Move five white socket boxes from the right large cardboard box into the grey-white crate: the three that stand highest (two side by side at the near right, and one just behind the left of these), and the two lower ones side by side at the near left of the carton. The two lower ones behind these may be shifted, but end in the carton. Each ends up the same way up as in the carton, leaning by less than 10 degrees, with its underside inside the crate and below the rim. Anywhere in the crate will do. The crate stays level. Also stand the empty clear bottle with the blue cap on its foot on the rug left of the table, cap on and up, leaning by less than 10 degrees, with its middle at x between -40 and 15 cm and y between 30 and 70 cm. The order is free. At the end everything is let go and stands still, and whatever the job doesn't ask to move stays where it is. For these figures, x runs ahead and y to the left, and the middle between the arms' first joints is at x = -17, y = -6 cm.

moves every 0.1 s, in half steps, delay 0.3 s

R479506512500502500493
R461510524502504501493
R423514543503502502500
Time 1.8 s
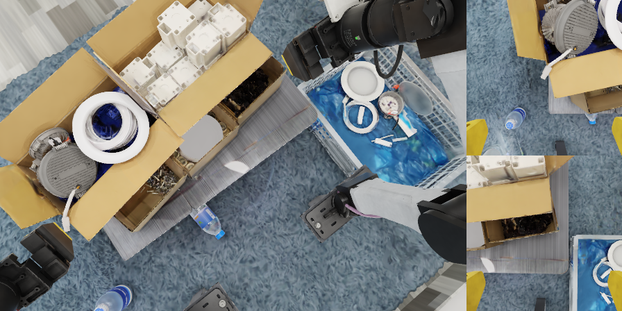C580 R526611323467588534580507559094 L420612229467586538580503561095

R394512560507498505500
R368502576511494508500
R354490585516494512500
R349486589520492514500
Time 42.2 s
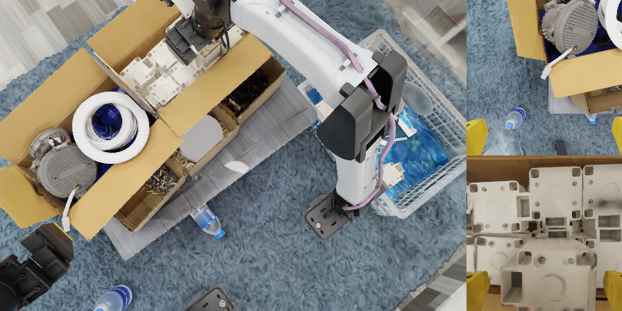C580 R474643342471593522571506570087 L420612229467586538580503561095

R502536501496502492500
R499528502496502492500
R498526503497502493500
R498524503497502493500
R499522502496502495500
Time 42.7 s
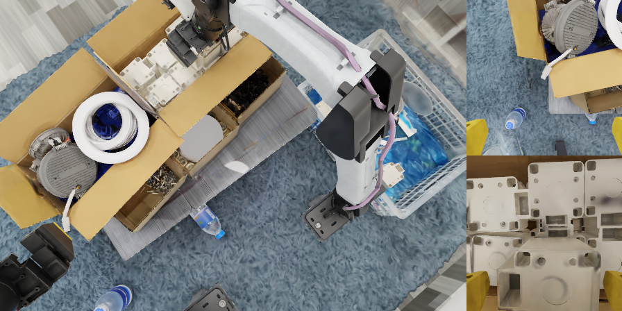C580 R474645342472594521571506570087 L420612229467586538580503561095

R499518502
R500508503
hold
hold
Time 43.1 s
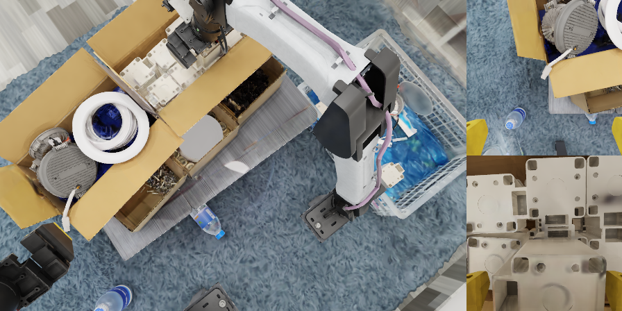C580 R474648342474594520572505569087 L420612229467586538580503561095

R500496500
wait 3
R501498498500500500460
R503500500500500500460
R503500500500500500460
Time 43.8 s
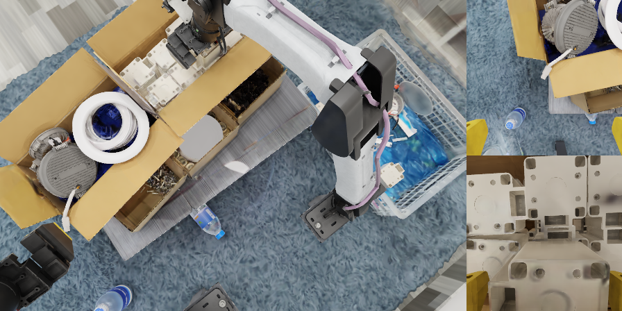C580 R474649342474594520572505569087 L420612229467586538580503561095

R501500498500500500460
R501502498500500500460
hold
hold
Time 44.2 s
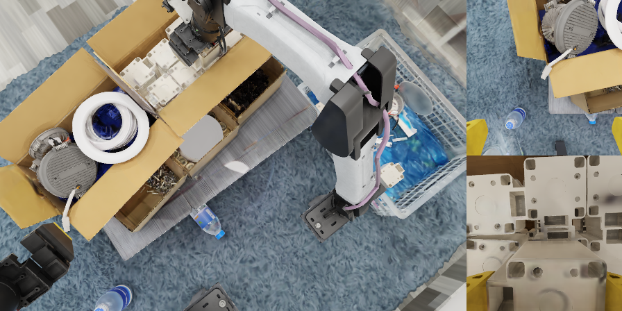C580 R474648342474594520572505569074 L420612229467586538580503561095

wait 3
R499484502503500502490
R497468505505500506490
R498434506511502512490
R500400507517506517490
R542378500516520516490
R586366490512532514490
R641386477509552511490
R678418474505568506490
R693466465500584503490
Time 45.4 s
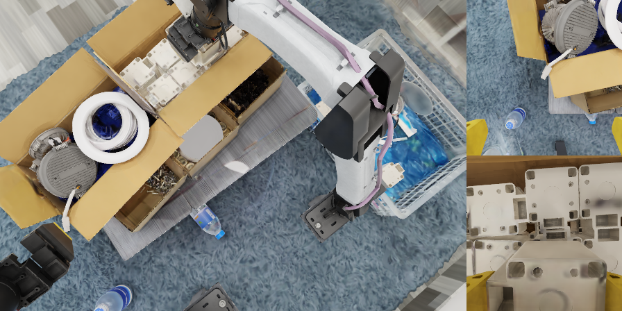C580 R475641343471593524575506566074 L420612229467586538580503561095

R684488468502592504490
R668508467501596506490
R658512470504598508490
R644514472507600507490
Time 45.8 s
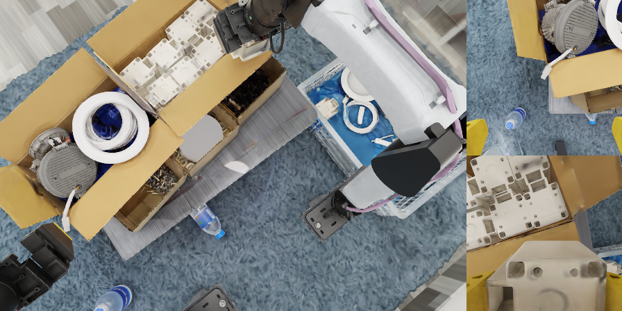C580 R504629339479591534592507538074 L420612229467586538580503561095

R634518473507600507490
R626522474508600506490
R623528472507600505490
R620534469505600503490
